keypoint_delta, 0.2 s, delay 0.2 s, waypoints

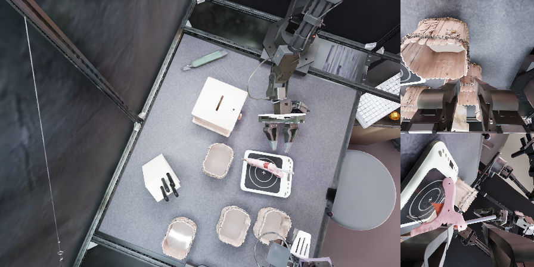R 254 778 119, 6 32 -95, 56 -80 -23, 39. L 207 787 -175, -41 90 17, -37 0 -93, 21. Camera 914, 0 98 21, 100 0 0

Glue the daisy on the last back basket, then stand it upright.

R501500501496503500501495498 L502489500503502497506501505
